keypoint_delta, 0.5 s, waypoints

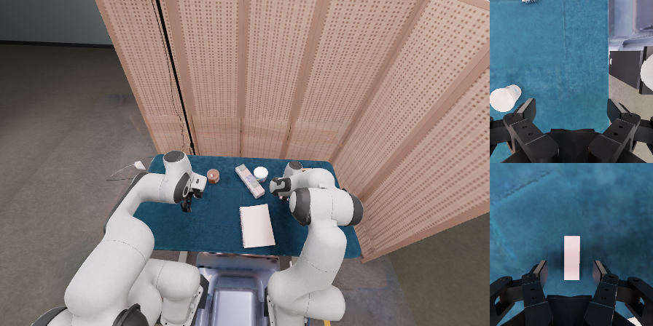R 285 1109 610, 0 100 0, -22 1 -98, 53. L -227 835 420, 1 100 -2, -12 -2 -99, 85. Camera 1141, 2 78 62, 100 -3 0

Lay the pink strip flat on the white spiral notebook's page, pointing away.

R501506494500500499500499499
